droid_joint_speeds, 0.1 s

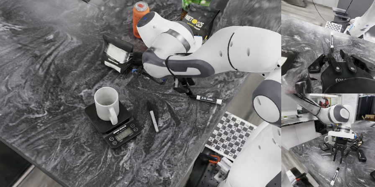R joints -6 -12 -14 -135 -19 98 -28, 306 -192 71, -48 -14 -87, -27 96 0, 40. Camera 60 600 1186, 28 -50 -82, -87 -50 0

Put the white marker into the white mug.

[0.00, 0.02, 0.00, 0.00, -0.03, 0.00, 0.00, 0.54]
